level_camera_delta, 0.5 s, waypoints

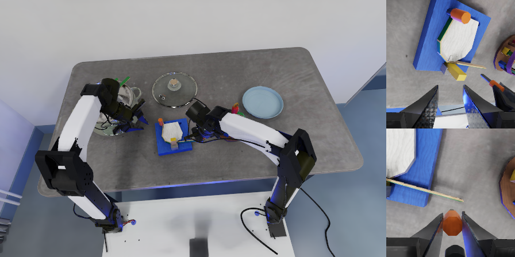R 21 781 418, -12 95 29, 93 0 37, 18. L -205 715 430, 52 85 6, 72 -48 50, 26. Camera 891, -2 87 50, 100 2 0

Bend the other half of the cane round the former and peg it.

R498519500500499500482 L498499502502500501499
